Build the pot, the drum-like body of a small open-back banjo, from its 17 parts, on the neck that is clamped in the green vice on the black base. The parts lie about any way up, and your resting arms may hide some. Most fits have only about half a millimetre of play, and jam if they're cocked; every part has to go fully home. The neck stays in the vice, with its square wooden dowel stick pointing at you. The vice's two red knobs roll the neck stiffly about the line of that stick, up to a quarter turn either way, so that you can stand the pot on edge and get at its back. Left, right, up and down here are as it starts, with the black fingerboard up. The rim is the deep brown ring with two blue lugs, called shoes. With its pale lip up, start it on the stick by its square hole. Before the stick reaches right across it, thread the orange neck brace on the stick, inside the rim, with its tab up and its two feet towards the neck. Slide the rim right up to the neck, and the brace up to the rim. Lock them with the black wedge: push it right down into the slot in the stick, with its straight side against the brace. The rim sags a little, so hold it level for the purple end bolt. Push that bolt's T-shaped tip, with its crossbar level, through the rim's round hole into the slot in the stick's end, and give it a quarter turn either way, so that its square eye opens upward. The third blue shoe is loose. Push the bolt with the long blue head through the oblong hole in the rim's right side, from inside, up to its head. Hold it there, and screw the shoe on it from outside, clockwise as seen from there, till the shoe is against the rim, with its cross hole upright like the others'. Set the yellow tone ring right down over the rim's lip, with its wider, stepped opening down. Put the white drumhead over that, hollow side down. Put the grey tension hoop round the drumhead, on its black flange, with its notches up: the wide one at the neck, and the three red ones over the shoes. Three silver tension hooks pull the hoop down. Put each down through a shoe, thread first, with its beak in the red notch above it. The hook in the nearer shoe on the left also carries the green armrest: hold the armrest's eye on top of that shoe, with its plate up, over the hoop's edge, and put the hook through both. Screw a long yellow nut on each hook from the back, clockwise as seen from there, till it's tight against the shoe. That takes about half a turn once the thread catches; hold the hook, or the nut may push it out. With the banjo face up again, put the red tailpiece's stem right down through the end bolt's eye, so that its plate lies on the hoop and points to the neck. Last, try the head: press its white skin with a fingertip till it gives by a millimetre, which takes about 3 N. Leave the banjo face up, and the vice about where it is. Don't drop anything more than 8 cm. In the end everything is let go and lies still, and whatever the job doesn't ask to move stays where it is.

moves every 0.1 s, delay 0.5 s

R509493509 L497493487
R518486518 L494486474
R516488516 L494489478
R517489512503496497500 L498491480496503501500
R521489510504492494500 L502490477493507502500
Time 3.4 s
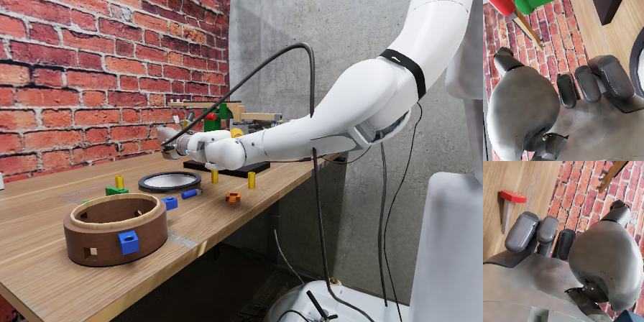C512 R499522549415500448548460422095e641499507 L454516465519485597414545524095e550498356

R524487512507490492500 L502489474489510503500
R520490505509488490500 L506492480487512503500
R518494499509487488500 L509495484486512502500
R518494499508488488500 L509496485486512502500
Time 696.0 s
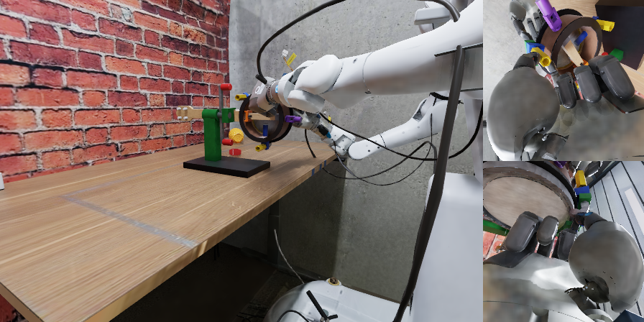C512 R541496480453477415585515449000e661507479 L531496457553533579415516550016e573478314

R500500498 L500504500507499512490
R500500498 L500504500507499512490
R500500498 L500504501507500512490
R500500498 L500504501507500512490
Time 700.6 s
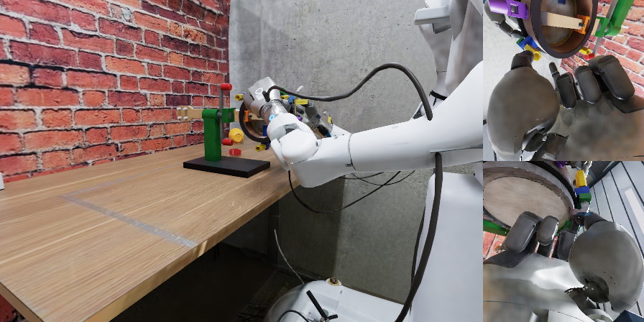C512 R541496480453477415585515449000e661507479 L527498452530527591422452540035e581497332

R500500498 L503500499489501484500
R500500498 L502499499490501484500
R500500498 L502499499490500484500
R500500498 L501498499490500484500
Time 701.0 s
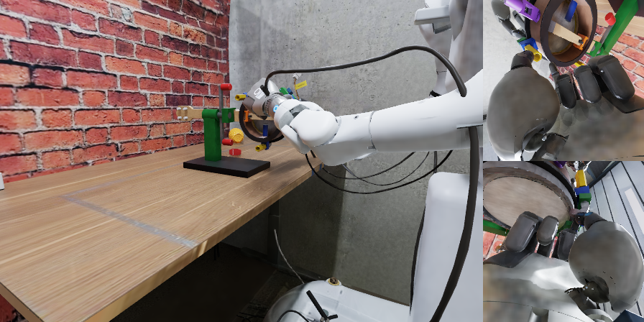C512 R541496480453477415585515449000e661507479 L527498452538531587414478546035e584490323

R500500498 L502498499490501484500
R500500498 L501498499490501484500
R500500498 L500498500490500484500
R500500498 L500497500490500484500
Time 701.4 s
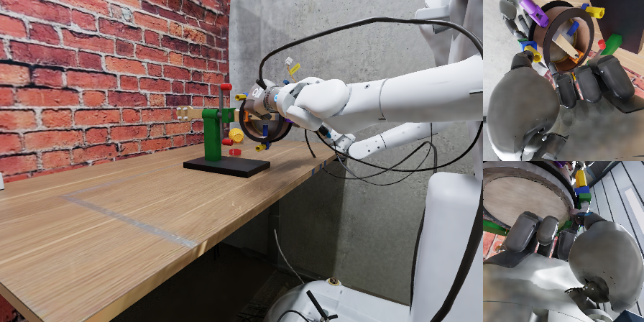C512 R541496480453477415585515449000e661507479 L528498452547533582412507548035e583484317

R500500498 L499496501490501485500
R500500498 L498495501490501485500
R500500498 L497495501490501485500
R500500498 L497495501490501486500
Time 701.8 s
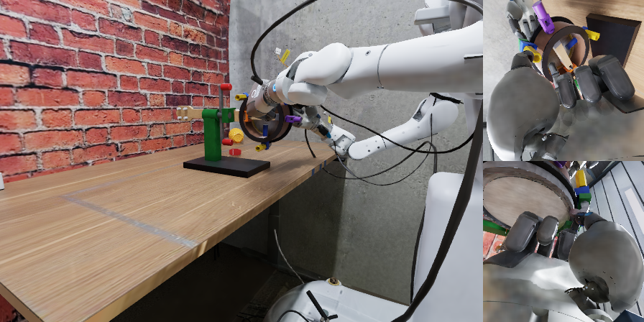C512 R541496480453477415585515449000e661507479 L528498452556532577418535545035e580480314

R500500498 L497495502490500486500
R500500498 L497495503491500485500
R500500498 L497495505491500485500
R500500498 L496497505490500485500
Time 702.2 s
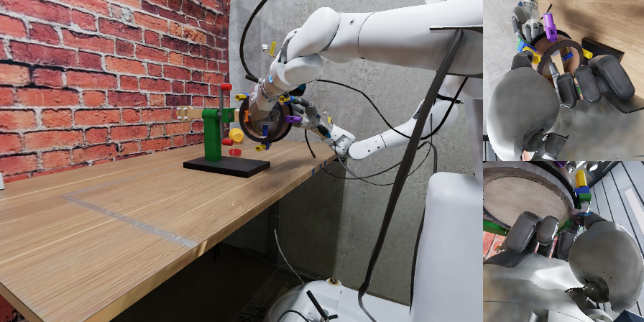C512 R541496480453477415585515449000e661507479 L529499452564527572431561538035e572479315

R500500498 L496496504495500492500e473494512
R500500498 L495495503e488491500
R500500498 L497501499
R500500498 L500502499
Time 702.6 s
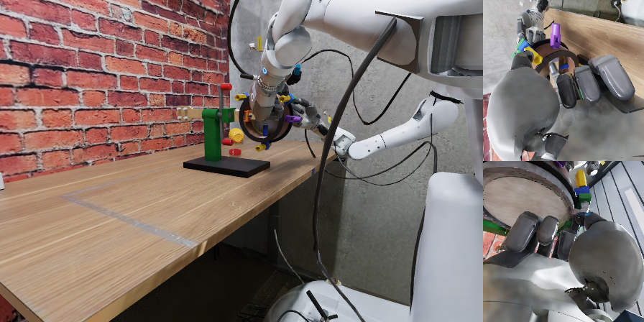C512 R541496480453477415585515449000e661507479 L529498452570521568448580529035e559480321

R500500498
R500500498
R500500498
R500500498
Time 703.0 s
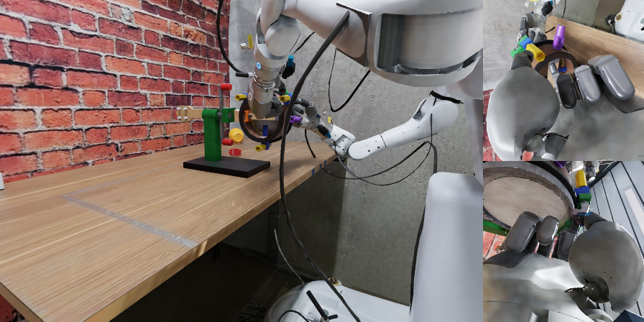C512 R541496480453477415585515449000e661507479 L528497454572518567456587524035e550480326

R500500498
R500500498
R500500498
R500500498
R500500498 L501499503500501500496
R500500498 L503499505501501499500
R500500498 L503498506e494489495
R500500498 L503497506502501500500e493486493
R500500498 L502499505
R500500498 L503500504501501499492
R500500498 L503499504501501499492
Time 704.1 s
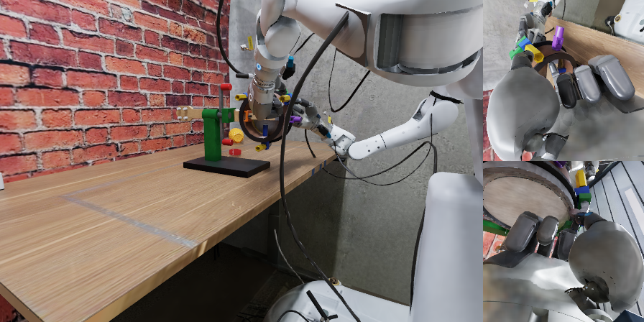C512 R541496480453477415585515449000e661507479 L529497454573518566457587524034e550479326

R500500498 L502498504e495491497
R500500498 L501498504e494489497
R500500498 L500500502
R500500498
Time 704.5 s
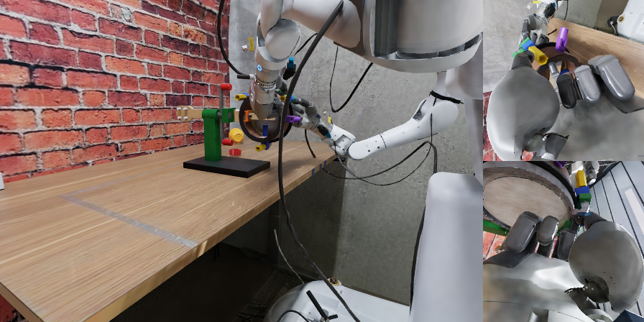C512 R541496480453477415585515449000e661507479 L530497456574517566458587526031e548476325

R500500498 L499498501
R500500498 L499498501
R500500498 L499498501
R500500498 L500498501
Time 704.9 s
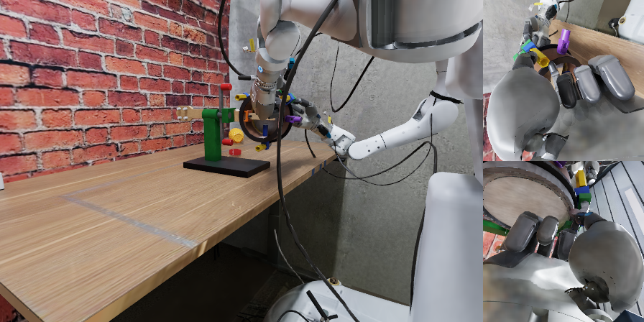C512 R541496480453477415585515449000e661507479 L531497457574516565458587526025e547474324

R500500498 L500498501
R500500498 L499498501
R500500498
R500500498 L500498501500500501476
R500500498 L500499501500500501476
R500500498 L499500500500500500486
R500500498 L499500500500500500486
R500500498 L499500500500500500486
R500500498 L499499500499499501490
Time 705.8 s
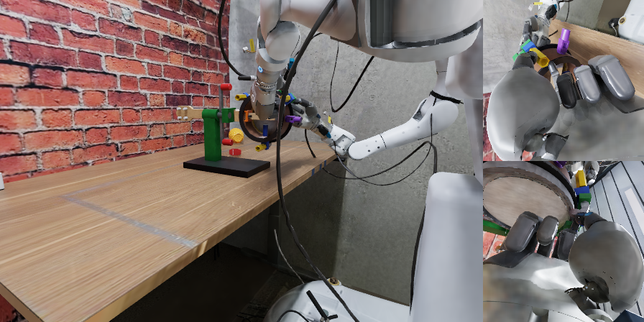C512 R541496480453477415585515449000e661507479 L531496457574515565458587527017e547474324

R500500498
R500500498 L500499500
R500500498
R500500498 L500499500502500503490
R500500498 L499499500503500505490
R500500498 L500500500505500507490
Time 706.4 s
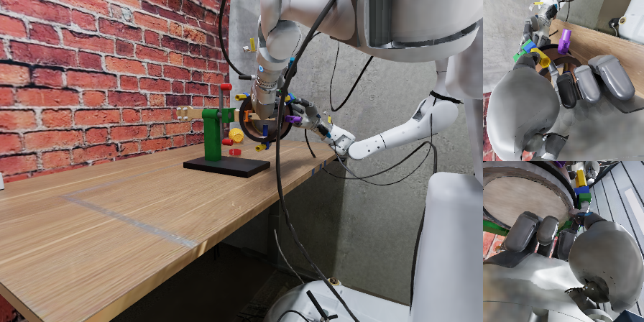C512 R541496480453477415585515449000e661507479 L531496457574516566458587526017e547474324

R500500498 L500500500506500509490
R500500498 L501499498507500511490
R500500498 L502499496507500512490
L502499497506499513490
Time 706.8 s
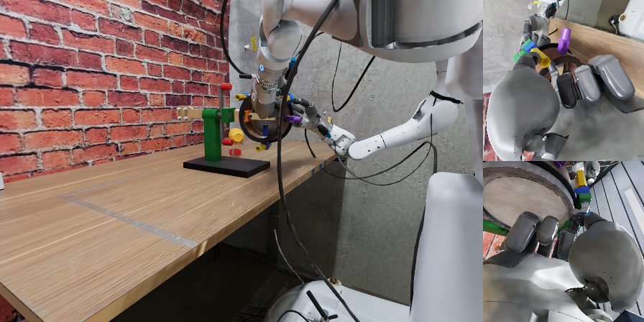C512 R541496480453477415585515449000e661507479 L531496457573517566456586527017e548474324

L503500499506499512490
L504500501507500512490
L503501500508500512490
L503501500508500511490
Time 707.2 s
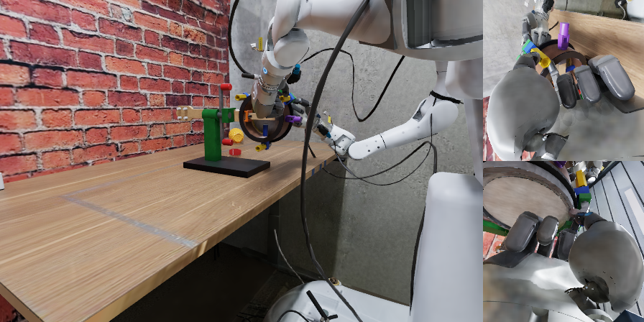C512 R541496479453477415585515449000e661507479 L531496457570522568444576534017e554474319

L504501500508500511490
L503501500508500511490
L503501500508500511490
L503501500507499512490
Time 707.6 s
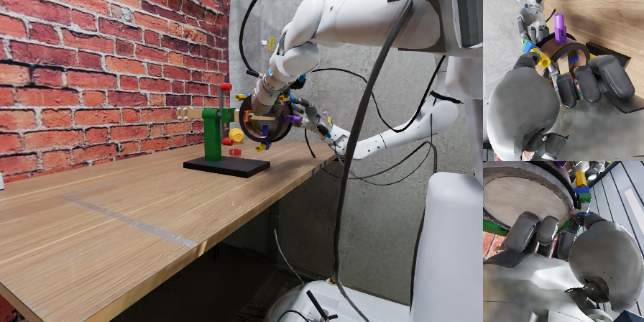C512 R541496479453477415585515449000e661507479 L531496457565529570431560539017e562473315

L503502501507498512490
L503503501507499511490
L503503501507500511490
L502502501507500512490
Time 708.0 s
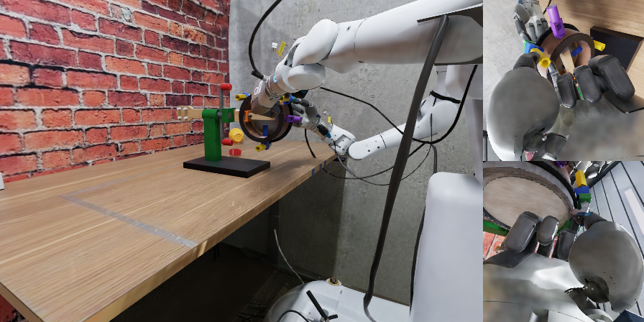C512 R541496479453477415585515449000e661507479 L531496457559532574421542545017e569474313

L501502502507499512490
L501503502508499512490
L501503501508500512490
L500503501507500512490
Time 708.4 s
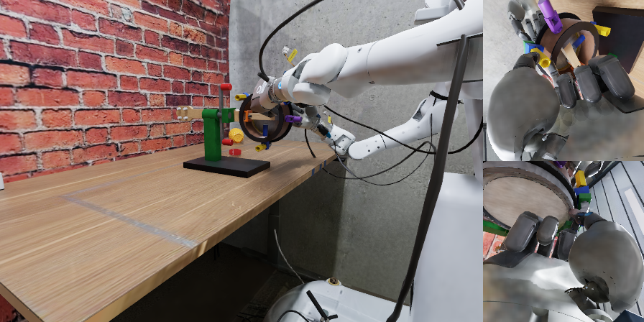C512 R541496479453477415585515449000e661507479 L531496457552534579414522547017e573476313

L500502501506500512490
L501502501507500512490
L500502501507499513490
L500503502507498512490
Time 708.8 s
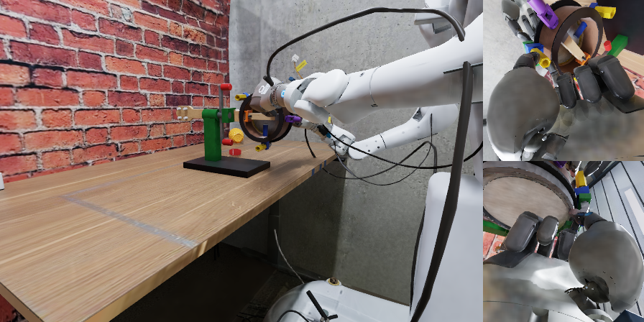C512 R541496479453477415585515449000e661507479 L531497457544534583412501547017e575480315

L500503503507499512490
L500503503507499512490
L499503502507500513490
L499502502507500513490
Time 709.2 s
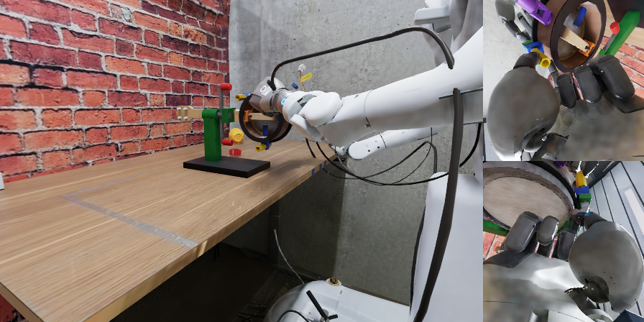C512 R541496479453477415585515449000e661507479 L531497457537533587413478545017e576485319

L499502502506500513490
L499502502506500512490
L499503502506500512490
L499503502506499511490
